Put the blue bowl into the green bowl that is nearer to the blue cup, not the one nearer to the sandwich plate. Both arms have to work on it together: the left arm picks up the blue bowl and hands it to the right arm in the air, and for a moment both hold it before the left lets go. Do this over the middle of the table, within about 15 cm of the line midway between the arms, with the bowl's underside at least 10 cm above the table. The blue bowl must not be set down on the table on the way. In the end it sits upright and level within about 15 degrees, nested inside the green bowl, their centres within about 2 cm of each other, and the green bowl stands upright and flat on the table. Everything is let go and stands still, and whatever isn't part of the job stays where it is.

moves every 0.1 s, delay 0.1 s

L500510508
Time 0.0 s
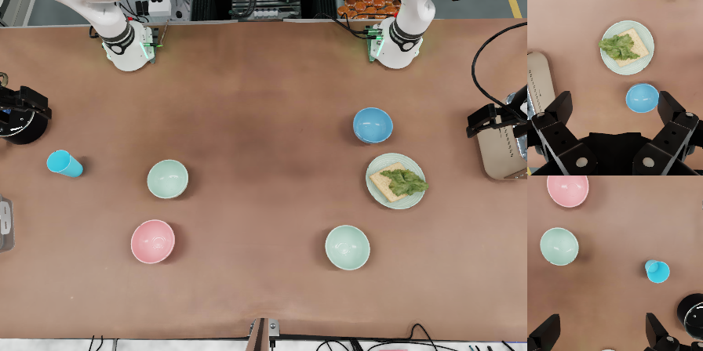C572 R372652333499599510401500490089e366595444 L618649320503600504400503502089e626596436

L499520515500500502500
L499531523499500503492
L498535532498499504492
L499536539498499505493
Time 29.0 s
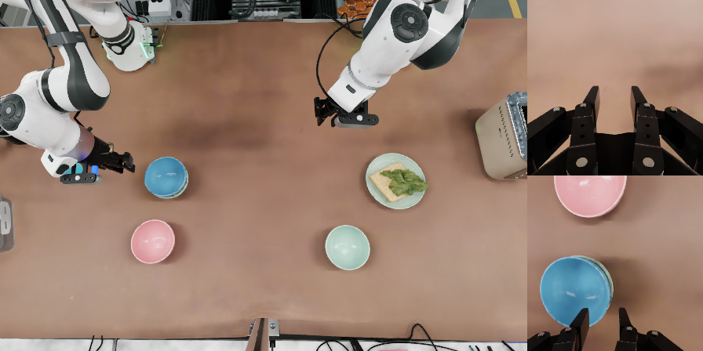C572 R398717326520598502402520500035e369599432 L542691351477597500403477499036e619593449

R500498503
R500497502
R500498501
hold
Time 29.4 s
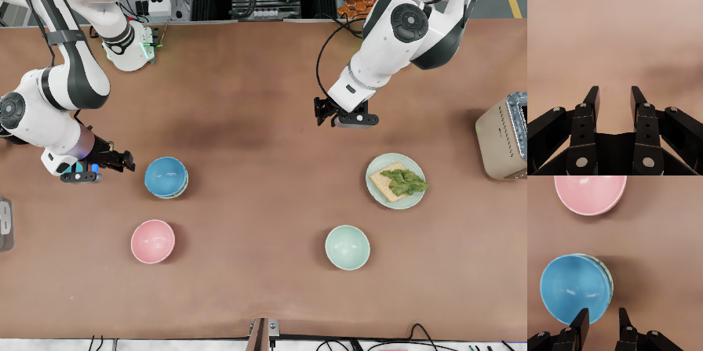C572 R398716327520598502402520500035e369598432 L542691351477597500403477499036e619593449

hold
hold
hold
hold
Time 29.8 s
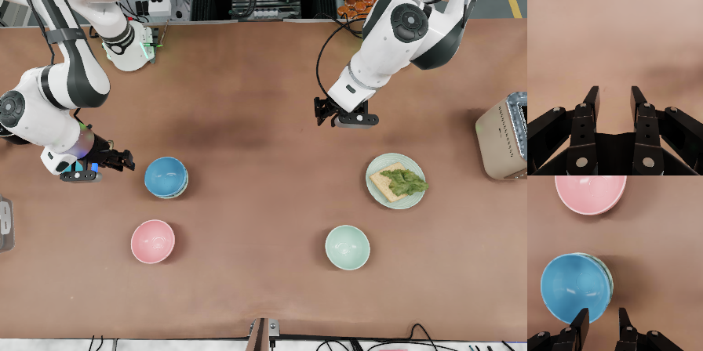C572 R398716327520598501402520500035e369598433 L542691351477597500403477499036e619593449

hold
hold
hold
hold
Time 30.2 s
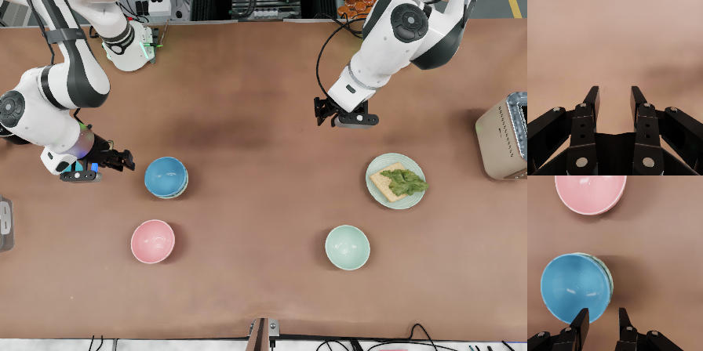C572 R398716327520598501402520500035e369598433 L542691351477597500403477499036e619593449

hold
hold
hold
hold
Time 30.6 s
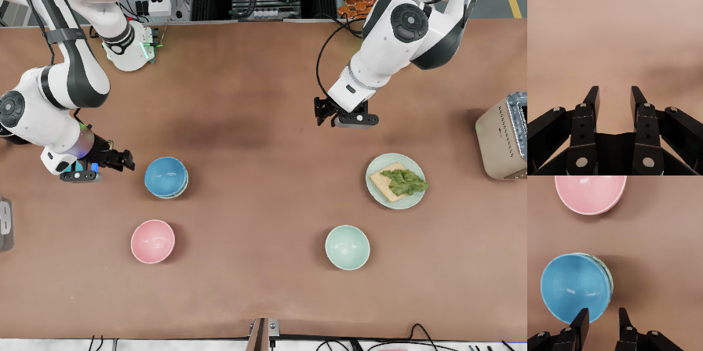C572 R398716327520598501402520500035e369598433 L542691351477597500403477499036e619593449

hold
hold
hold
hold
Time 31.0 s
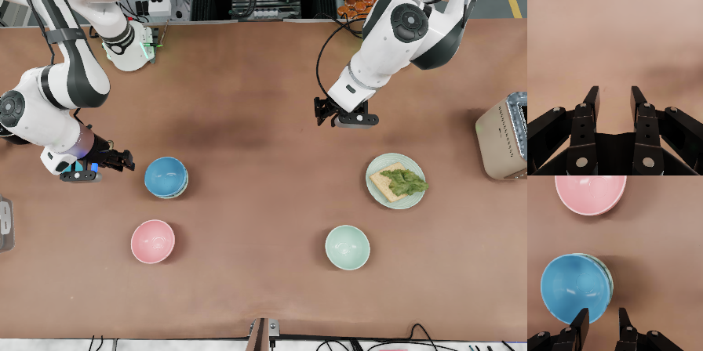C572 R398716327520598501402520500035e369598433 L542691351477597500403477499036e619593449

done
